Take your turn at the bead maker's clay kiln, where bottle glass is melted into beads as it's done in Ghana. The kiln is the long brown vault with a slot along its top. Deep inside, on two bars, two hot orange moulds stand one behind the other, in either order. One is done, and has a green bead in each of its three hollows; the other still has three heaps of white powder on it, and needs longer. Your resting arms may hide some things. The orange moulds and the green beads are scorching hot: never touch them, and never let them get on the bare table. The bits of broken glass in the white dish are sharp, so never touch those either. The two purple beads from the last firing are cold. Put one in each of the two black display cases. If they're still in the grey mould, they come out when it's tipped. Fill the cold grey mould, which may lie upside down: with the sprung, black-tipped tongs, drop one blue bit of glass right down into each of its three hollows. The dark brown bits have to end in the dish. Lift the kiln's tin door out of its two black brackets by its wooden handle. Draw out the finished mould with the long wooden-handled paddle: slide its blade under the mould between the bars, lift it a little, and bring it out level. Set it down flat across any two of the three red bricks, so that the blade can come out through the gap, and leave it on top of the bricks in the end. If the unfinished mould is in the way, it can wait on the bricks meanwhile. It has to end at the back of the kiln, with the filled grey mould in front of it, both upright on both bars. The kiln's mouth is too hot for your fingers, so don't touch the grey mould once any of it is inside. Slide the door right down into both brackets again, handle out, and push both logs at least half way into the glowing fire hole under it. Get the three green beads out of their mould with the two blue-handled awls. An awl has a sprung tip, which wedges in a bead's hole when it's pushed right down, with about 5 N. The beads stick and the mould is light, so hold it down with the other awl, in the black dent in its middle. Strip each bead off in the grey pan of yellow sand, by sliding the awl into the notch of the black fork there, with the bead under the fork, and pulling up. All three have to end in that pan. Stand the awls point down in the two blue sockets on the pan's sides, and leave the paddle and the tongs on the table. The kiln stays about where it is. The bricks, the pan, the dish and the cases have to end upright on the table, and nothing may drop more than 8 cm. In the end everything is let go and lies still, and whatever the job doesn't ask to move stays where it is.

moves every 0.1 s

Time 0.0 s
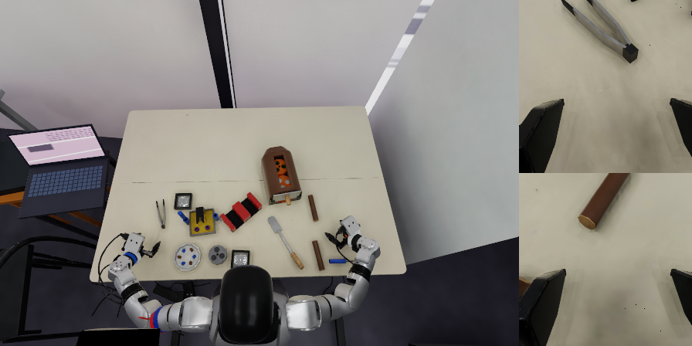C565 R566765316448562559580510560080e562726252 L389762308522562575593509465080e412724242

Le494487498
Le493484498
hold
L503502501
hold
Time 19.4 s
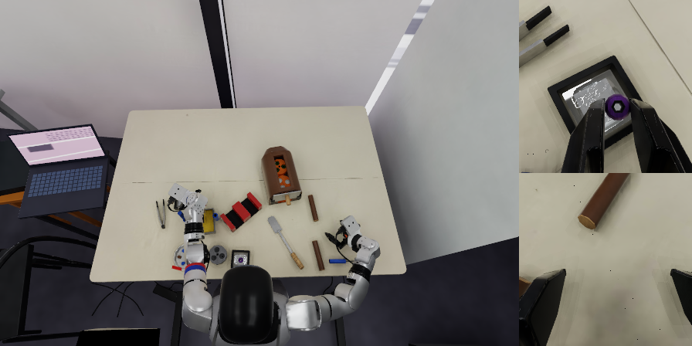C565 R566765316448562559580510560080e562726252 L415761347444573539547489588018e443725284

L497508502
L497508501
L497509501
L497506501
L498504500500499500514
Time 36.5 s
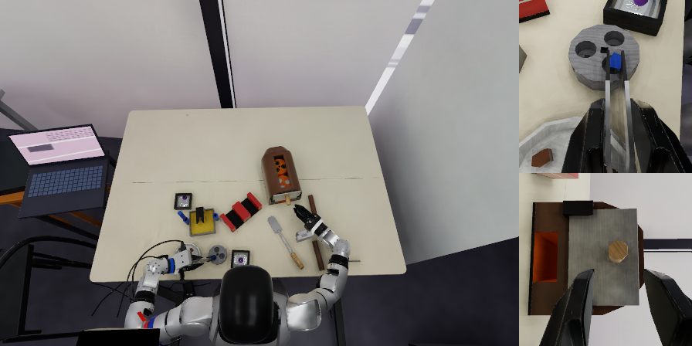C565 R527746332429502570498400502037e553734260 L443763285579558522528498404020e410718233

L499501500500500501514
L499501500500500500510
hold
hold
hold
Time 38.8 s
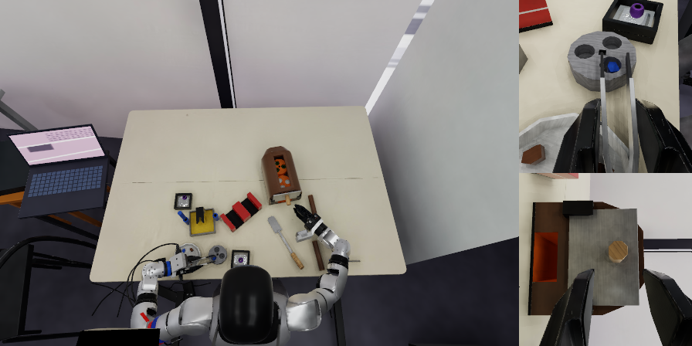C565 R527746332429502570498400502037e553734260 L442762284585546525530496405025e413722232

L482483503494486507500
L477486506492480509500
L473490506490476511500
L471491508490475511500
L469492508490474512500
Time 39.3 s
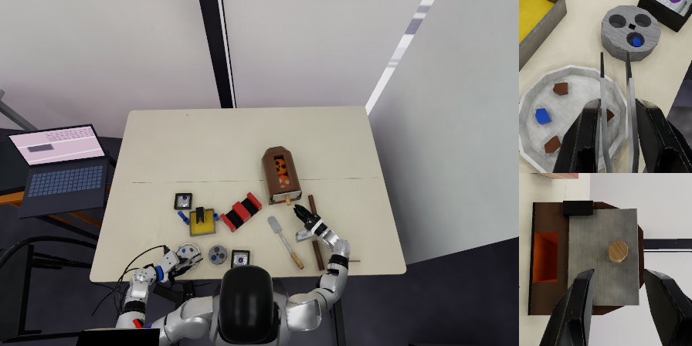C565 R527746332429502570498400502037e553734260 L430759284566564539559488420025e410708226

L468492508490474513500
L468493506489474513500
L467493505489475513500
L472494504491479510500
L476495503493483509500
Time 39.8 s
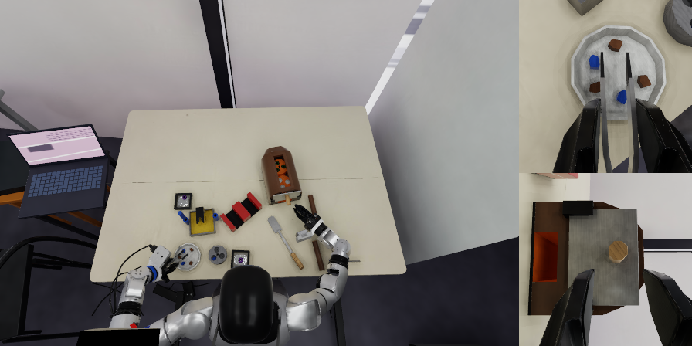C565 R527746332429502570498400502037e553734260 L418758285539580545584489447025e410700225

L485496503497490505500
L491497502499495503500
L494498501
L494499501
L495499501
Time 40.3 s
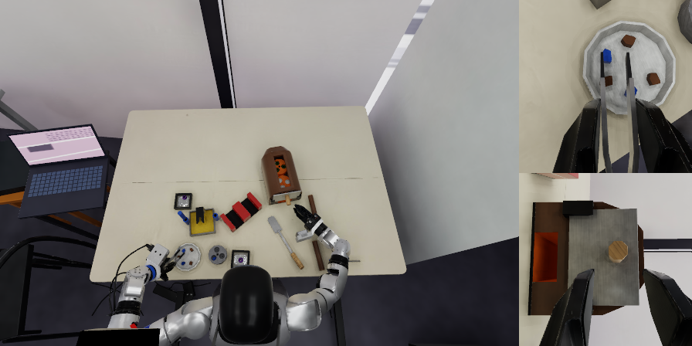C565 R527746332429502570498400502037e553734260 L416757286535583545587489452025e410700226

L495499501
L495499501
L496500501
L497500500
hold
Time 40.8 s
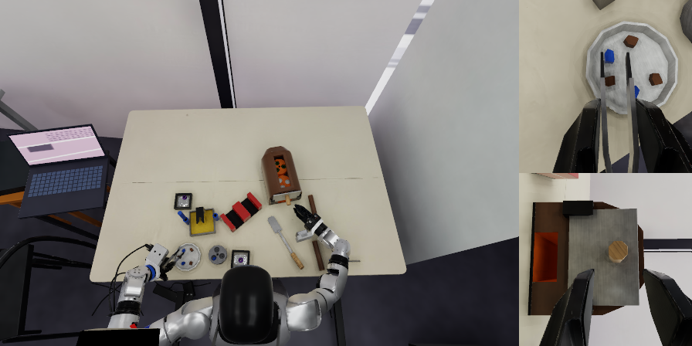C565 R527746332429502570498400502037e553734260 L415757286534583545588490453025e409700226

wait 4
L502505504
L502508506499499499500
L503509505
L504509502499499497500
L504509502
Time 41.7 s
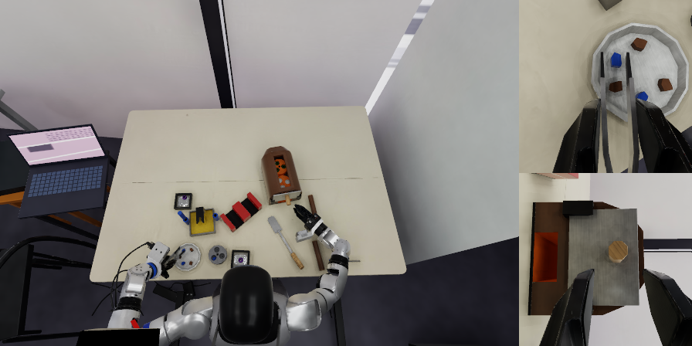C565 R527746332429502570498400502037e553734260 L415759288533583545588490453025e409701228

L504509502
L503509500
L503510499
L502508499
L502505500
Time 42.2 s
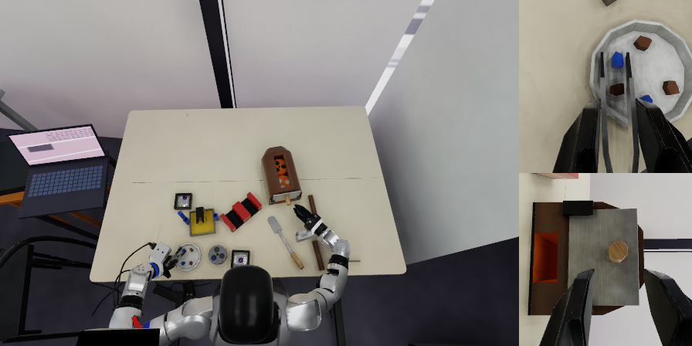C565 R527746332429502570498400502037e553734260 L416763289534582546588489454025e408702229

L502503499
L502501500
hold
hold
hold
L501501500499500500486
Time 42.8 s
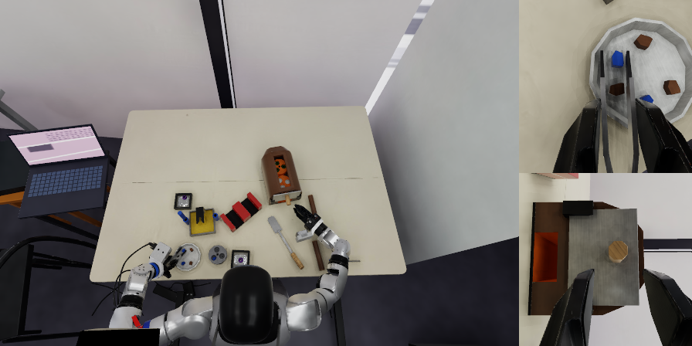C565 R527746332429502570498400502037e553734260 L416763289534582545588489454022e408702230

L501500500499500500486
L501500500499500499492
L501500499500500499493
L500500500500500500493
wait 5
L499492500
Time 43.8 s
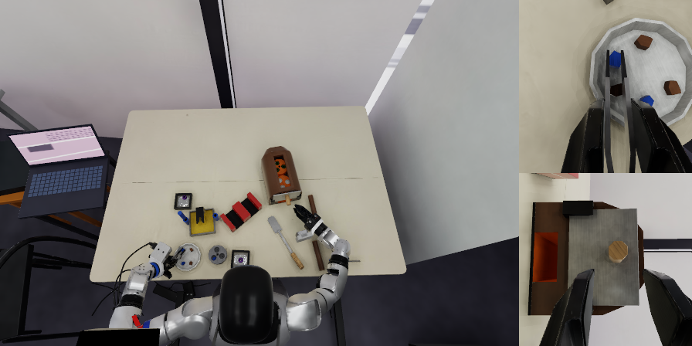C565 R527746332429502570498400502037e553734260 L416763288534583545588489454018e408702230

L499484500
L508481501503505497490
L517482504507510495490
L524489503509515493490
L526495502510518493490
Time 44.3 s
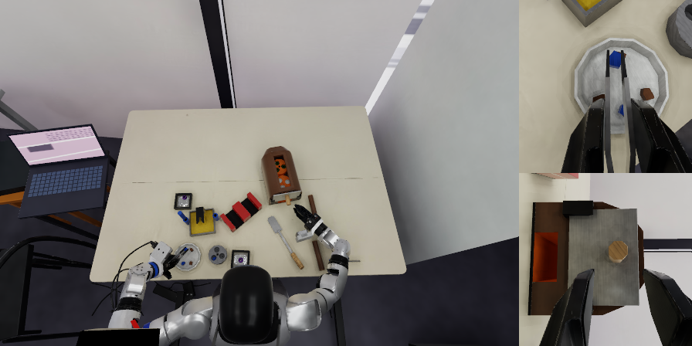C565 R527746332429502570498400502037e553734260 L421757289544578545582487444018e409701228

L528500501510519493490
L527503499510518493490
L527504498510518492490
L527504496509519492490
L528504496509519492490
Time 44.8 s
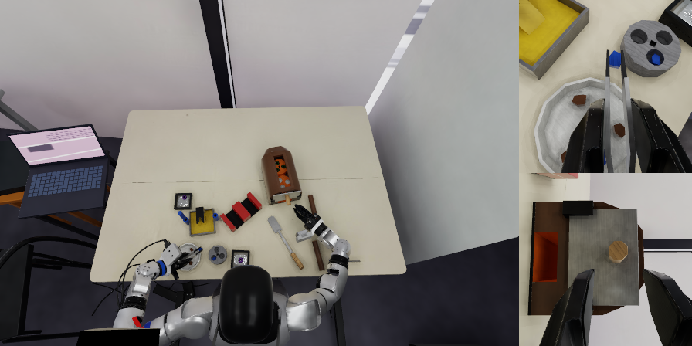C565 R527746332429502570498400502037e553734260 L433757289565564542562489422018e409707229

L528504495509519492490
L526504495508518493490
L523504495506516494490
L519504495505513495490
L512503495503508497490
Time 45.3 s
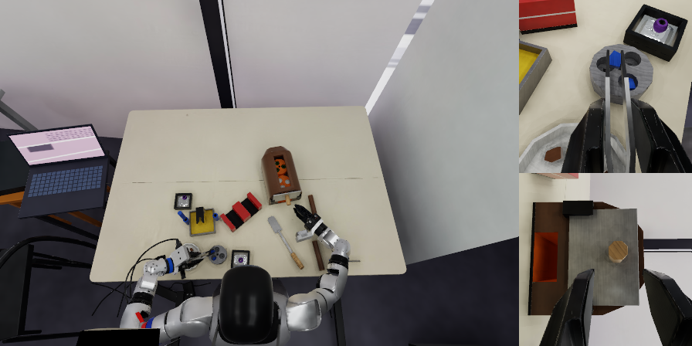C565 R527746332429502570498400502037e553734260 L443758289579553532542493409018e409714232

L510502496502507497490
L510501498503507497490
L511501498504507497490
L511501497503507498490
L511501497503507498490
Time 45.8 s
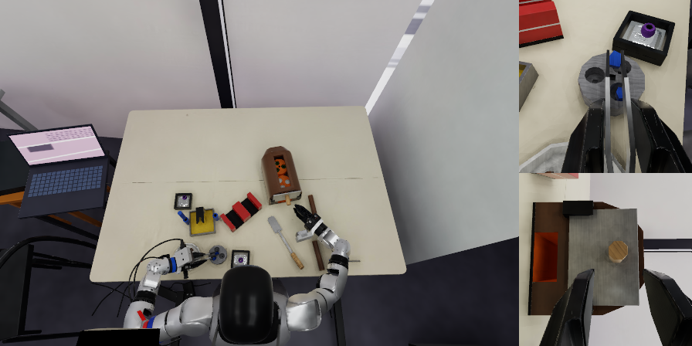C565 R527746332429502570498400502037e553734260 L447758288583548528534496406018e410717233

L512500498503507497490
L508501498502505498490
L505500498501504499490
L503500498
L503499498
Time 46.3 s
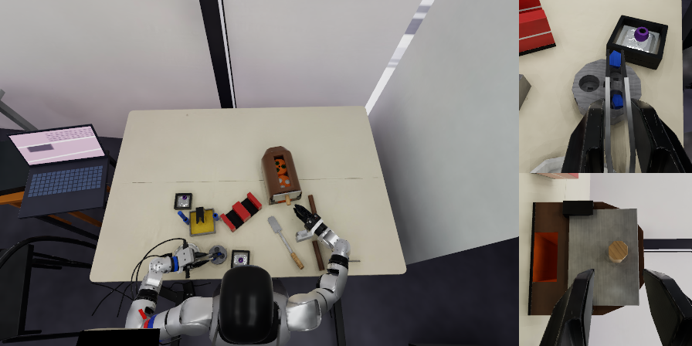C565 R527746332429502570498400502037e553734260 L449759288585547524529496405018e410719234

L503499499
L503499499
L503500499
L502499499
hold
hold
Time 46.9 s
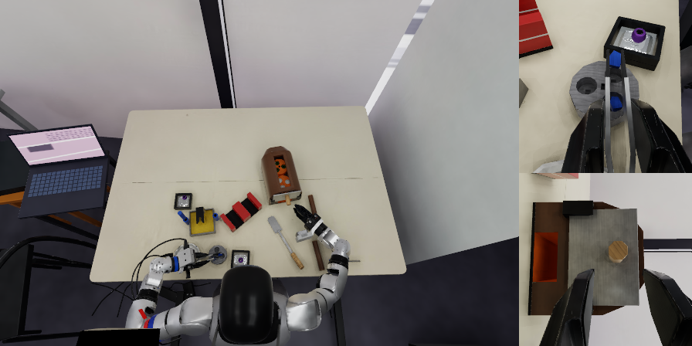C565 R527746332429502570498400502037e553734260 L449759287586546524528497404018e411719234

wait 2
L500504499499500503490
L500507499498500506490
L499507498498500507490
L499508498498500504490
L499509499
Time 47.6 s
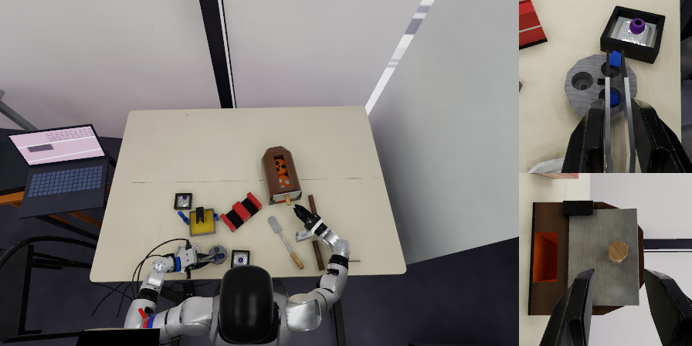C565 R527746332429502570498400502037e553734260 L450760287583551522527497404018e410718234

L499507500
L499504500
L499502500
hold
hold
hold
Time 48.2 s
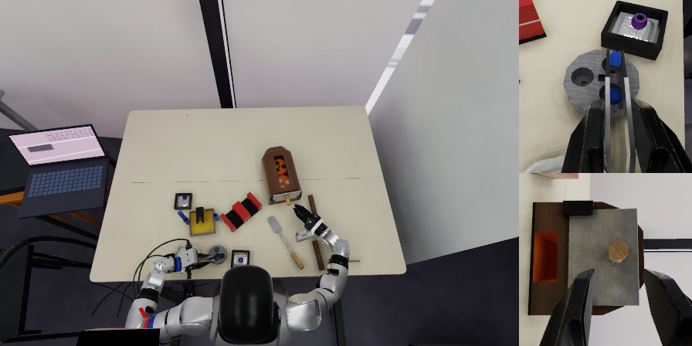C565 R527746332429502570498400502037e553734260 L449762287583552522527497404018e410719235

L499501500500500501514
L500500500500500501514
L500500500500500500510
hold
hold
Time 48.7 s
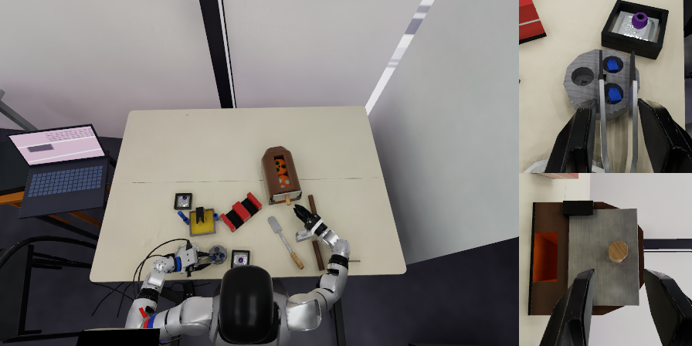C565 R527746332429502570498400502037e553734260 L449762287583552522527497404031e411719234

hold
L500501500503499494500
L501503500506498487500
L501502500505499489500
L500501500503500495500
L500499499501500499492
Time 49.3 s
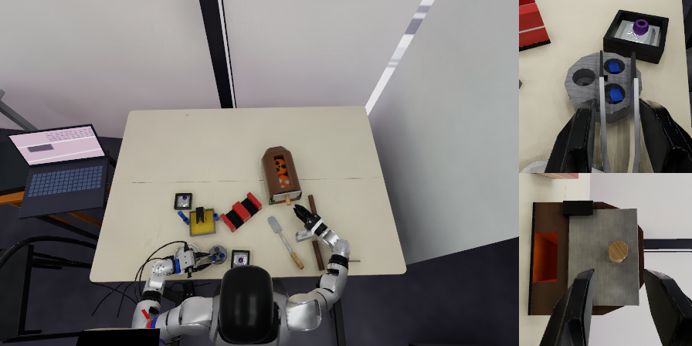C565 R527746332429502570498400502037e553734260 L449763287587542526529499404030e413724234

L501499500500500499492
L501499500500500499495
hold
hold
hold
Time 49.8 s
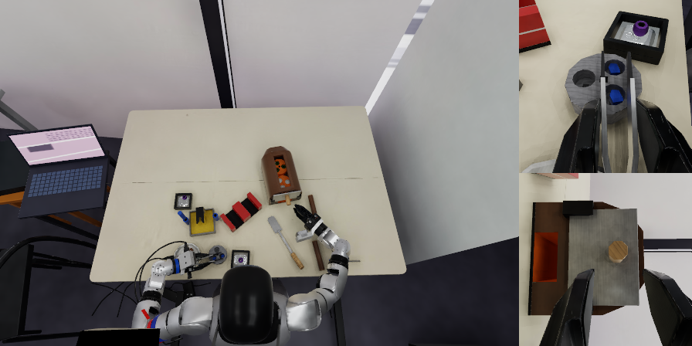C565 R527746332429502570498400502037e553734260 L450763287587541526529499404025e412723233

hold
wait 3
L494491498499499503500
L487482496497497506500
L468481493494493515500
L453485493492489522500
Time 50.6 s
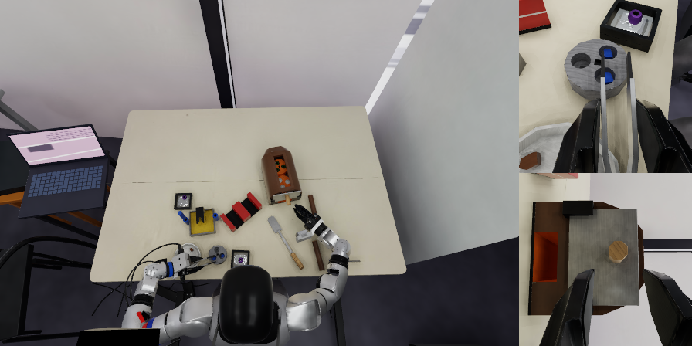C565 R527746332429502570498400502037e553734260 L442760283580554526534494406025e410713231

L444488493491488526500
L442488496492488527500
L447488498494489525500
L451490498495490524500
L462493499497493519500
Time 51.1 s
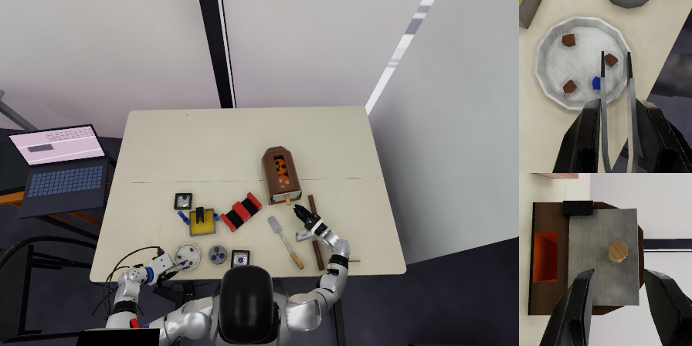C565 R527746332429502570498400502037e553734260 L419757279550582527551497414025e409699227

L470495499497495515500
L482497500499497509500
L489498500500499505500
L494499500
L494500500
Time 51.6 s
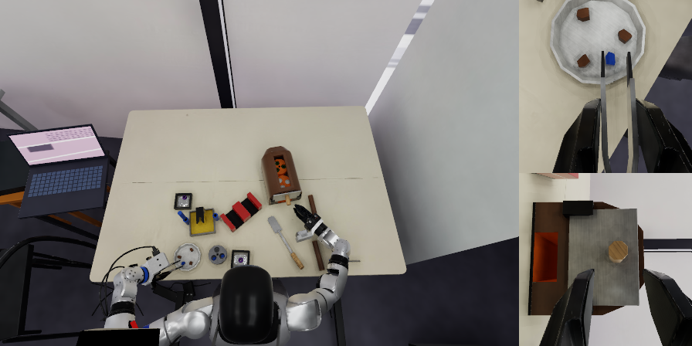C565 R527746332429502570498400502037e553734260 L415756278543586527554500416025e410697226

L495500500
L495500500
L496500500
L497499500
hold
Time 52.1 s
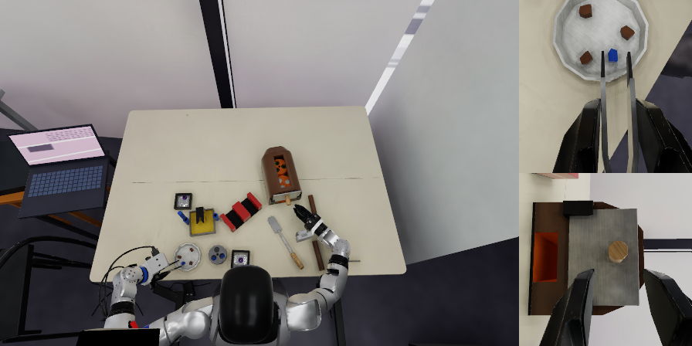C565 R527746332429502570498400502037e553734260 L414756279542587527553501415025e410697226

hold
hold
hold
L503506502498499500500
L505510503497498501500
L505510502496497500500
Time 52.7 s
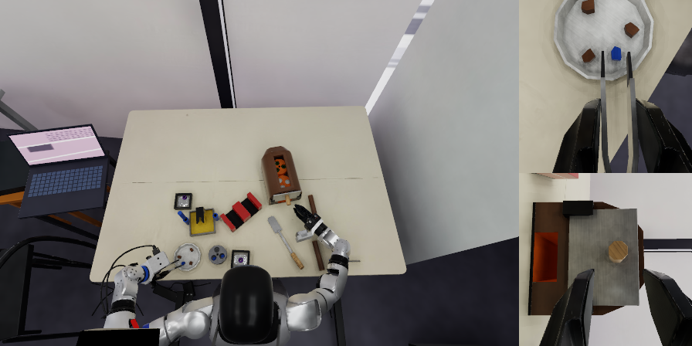C565 R527746332429502570498400502037e553734260 L414758279539588526554500416025e409697227

L505509501497498499500
L505509501
L505510500498498499500
L504507500
L503506500
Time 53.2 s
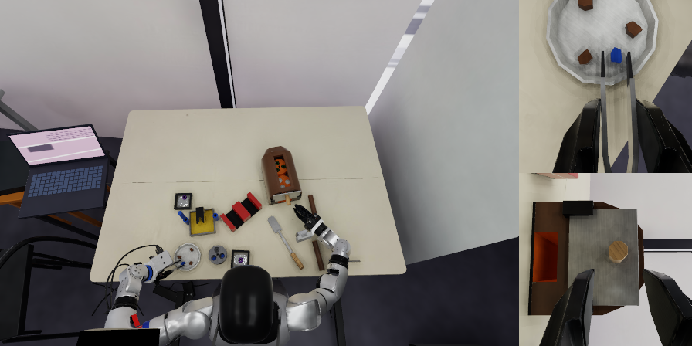C565 R527746332429502570498400502037e553734260 L415761280539589524556498417025e409697229

L502507500
L502508500
L502505499
L502503499
L502501500
